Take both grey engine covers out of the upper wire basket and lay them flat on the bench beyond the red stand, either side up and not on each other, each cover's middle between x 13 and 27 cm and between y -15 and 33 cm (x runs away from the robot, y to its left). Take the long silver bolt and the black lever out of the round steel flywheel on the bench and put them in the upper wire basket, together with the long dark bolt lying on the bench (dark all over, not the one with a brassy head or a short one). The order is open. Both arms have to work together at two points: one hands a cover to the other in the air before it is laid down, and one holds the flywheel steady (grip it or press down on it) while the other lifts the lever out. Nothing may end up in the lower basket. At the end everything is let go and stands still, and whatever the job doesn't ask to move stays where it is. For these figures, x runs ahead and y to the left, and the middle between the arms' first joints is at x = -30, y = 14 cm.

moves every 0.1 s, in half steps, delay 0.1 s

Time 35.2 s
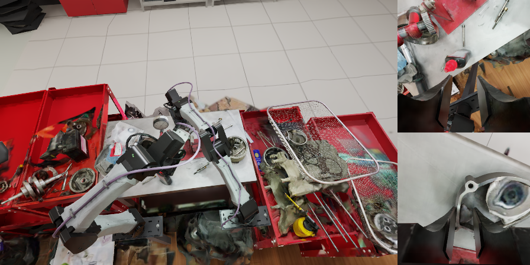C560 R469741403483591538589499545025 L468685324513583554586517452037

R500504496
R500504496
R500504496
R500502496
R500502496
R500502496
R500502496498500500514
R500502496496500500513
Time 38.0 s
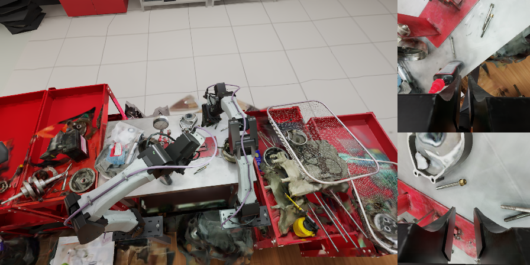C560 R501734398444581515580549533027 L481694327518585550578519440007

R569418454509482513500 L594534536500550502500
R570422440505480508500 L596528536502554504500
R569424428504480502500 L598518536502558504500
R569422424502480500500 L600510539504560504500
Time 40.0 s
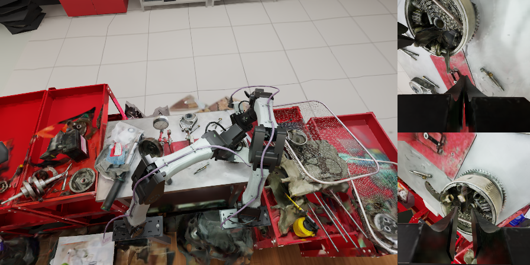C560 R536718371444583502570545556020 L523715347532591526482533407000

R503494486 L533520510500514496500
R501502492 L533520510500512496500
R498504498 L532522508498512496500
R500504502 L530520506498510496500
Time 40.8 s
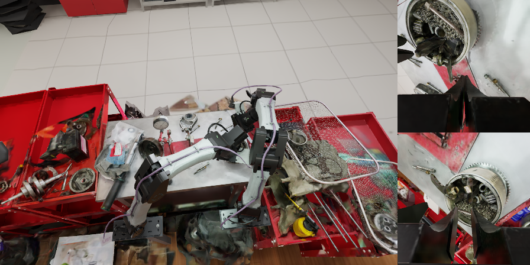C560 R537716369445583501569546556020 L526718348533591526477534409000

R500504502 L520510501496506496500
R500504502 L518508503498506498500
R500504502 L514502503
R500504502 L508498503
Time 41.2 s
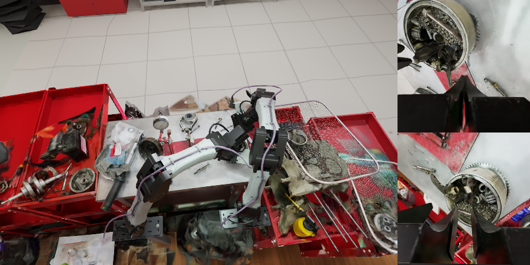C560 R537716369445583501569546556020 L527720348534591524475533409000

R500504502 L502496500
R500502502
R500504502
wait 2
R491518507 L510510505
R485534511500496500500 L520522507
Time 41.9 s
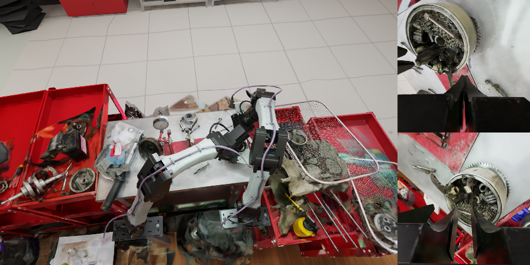C560 R536716368445583501569546556020 L528720348535591523474533409000

R481542513 L520532507
R481544517 L514542503
R479542517 L506532500
R479536517 L500520500
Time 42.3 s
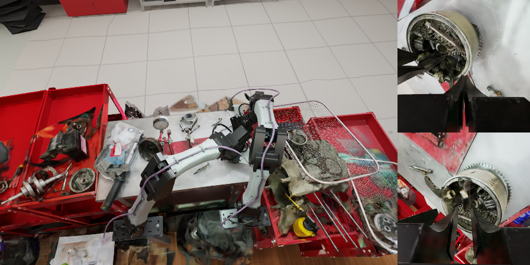C560 R536721368444583499569547555020 L531723349536590524474534410000

R483526517 L496520498
R487516515 L494520496
R489510515 L492520495
R489508513 L492522495496498504500
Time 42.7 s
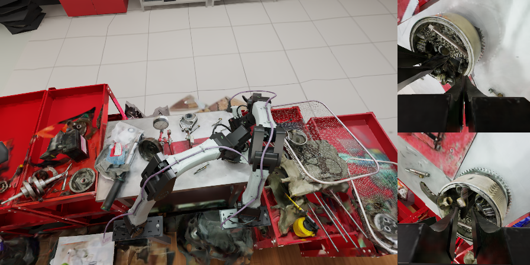C560 R535724369445583500569546556020 L532723350537590524475535410000

R489508511 L492520495
R489508509 L492524495
R491506507 L492526495
R496504506 L496524498
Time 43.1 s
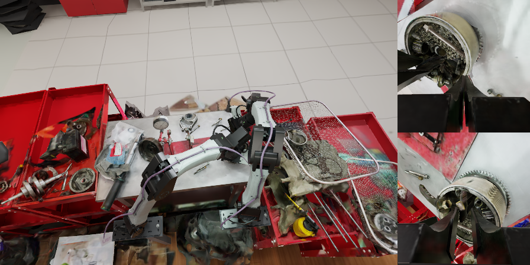C560 R534724369445583500569546556020 L532725349536590524474534410000

R498502504 L498520500
L500512502
L500516502
L500522502
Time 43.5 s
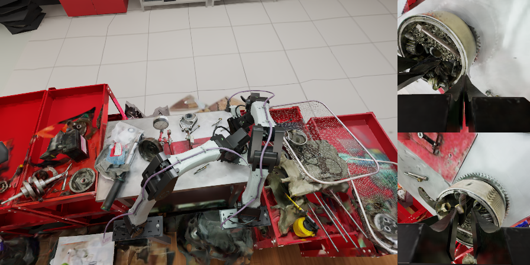C560 R533725370445583500569545556020 L531727349535591523474533409000

L500522500
L500522500
L500522502
L500522502
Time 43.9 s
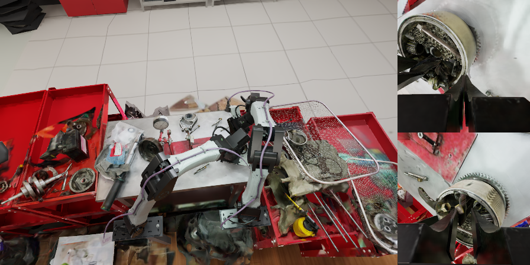C560 R533725370445583500569545556020 L531727349535591524474534410000

L500522502
L500522500
L500522500
L500522502
L500522502
L500522500
L500522500
L500522502
L500522502
L500522502
R500500500500500500480 L500522500
R500500500500500500480 L500522502
R500500500500500500490 L500522502
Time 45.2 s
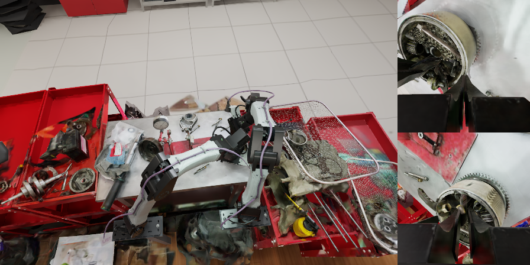C560 R533725370445583500569546556011 L531727349535591524474534410000

R500500500500500500489 L500522500
R500500500500500500489 L500522500
R502480500 L500522500
R502462500 L500522502
R504440502 L500522502
R506418502 L500522500
R508410503 L500522500
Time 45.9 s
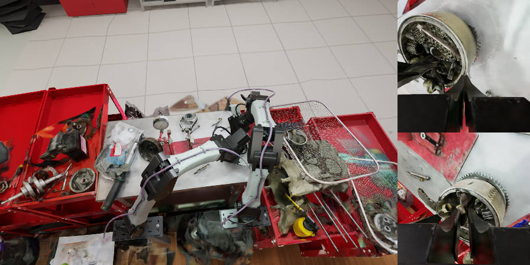C560 R533721371445583501569545557011 L531727349535591524474534410000

R508416495 L500522502
R509442487494500502490 L500522502
R505464480492500501490 L500522500
R503480478492498501490 L500522500
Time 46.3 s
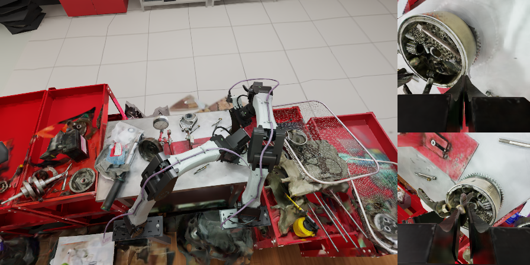C560 R534712374445584503569543558011 L531727349535590524474534410000

R503482484494498502490 L500522500
R505484488 L500522502
R505482490 L500522502
R504484494 L500522500
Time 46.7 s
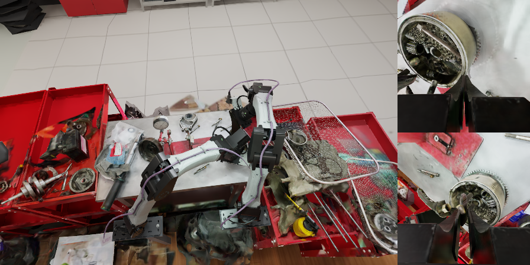C560 R534711372445583500569545557011 L531727349535590524474534410000

R504488496 L500522500
R504492496 L500522502
R502496498 L500522502
L500522500
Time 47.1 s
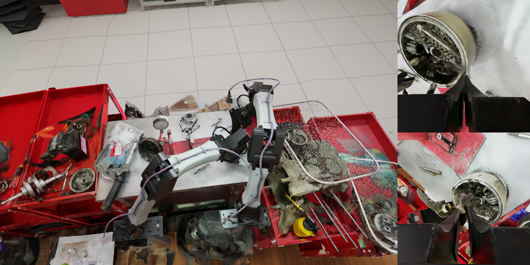C560 R534710371445583499568545557011 L531727349535590524474534410000

L500522500
L500522502
L500522500
R510476507502510500490 L500510500
R521456511504518500490 L498498498
R537438518504532500490 L487480487498494500514
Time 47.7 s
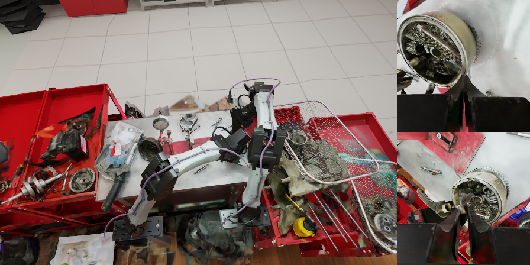C560 R535708372445583501569545557011 L531727349535590524474534410000

R547432519504542500490 L475462476496488500506
R549432519502548500490 L456444463492478497505
R551432519502552502490 L439426456490468495500
R551430521504554500490 L423414451488458493500
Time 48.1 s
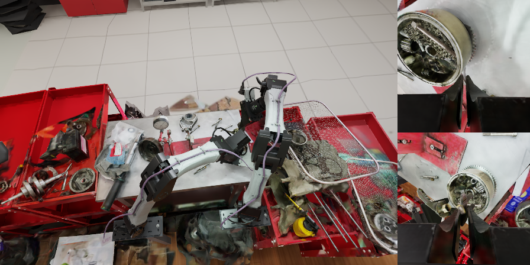C560 R544700376447584514579543544011 L529727346534591523478531408004

R553430523504556500490 L419404455491452489500
R554434526504558498490 L415410454491448489506
R558436526504558498490 L409420458489444489506
R562442526502560496490 L404428460489442491505
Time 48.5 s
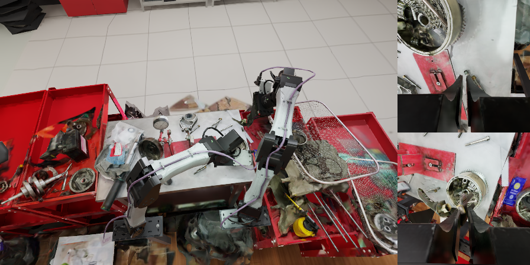C560 R553690381453583530588542523011 L520717339535591524498526403007

R567448524502560496490 L404432460489442491500
R571458525500560496490 L400430463491442491500
R574470527498560498490 L398430465491442491500
R581478525496562498490 L398430465492442493505
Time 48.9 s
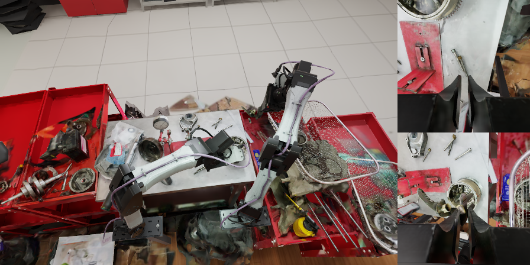C560 R562680383464582545591541499011 L510710333533591526521519404010

R585484526496562498490 L398432465492442493505
R587492520494562500490 L396436463492444495505
R591494516496562500490 L394438463490444495500
R594502510496562502490 L394438461492446495500
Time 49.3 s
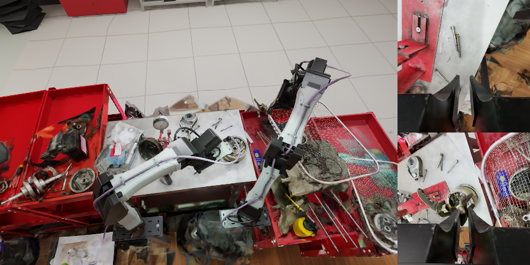C560 R574676384477583551587541473011 L499701328532590530544513411016

R598510506496562502490 L394440461492448495500
R600516507496562500490 L390444459492448497505
R604520511498560500490 L388446461490446497505
R603528517498560498490 L386452462490446497506
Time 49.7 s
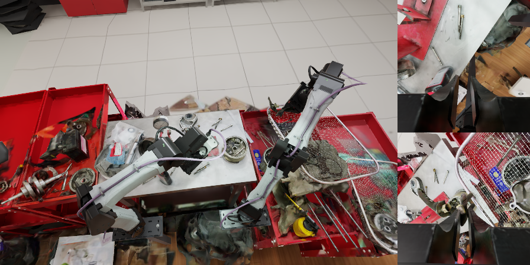C560 R586676381489585552574541447011 L488693324529590533564507423019

R607534523500560496490 L386454464490446497500
R606540527499562492490 L384458466492446495500
R606542529499562490490 L384460466492446495500
R608544531499562490490 L384466468492446495500
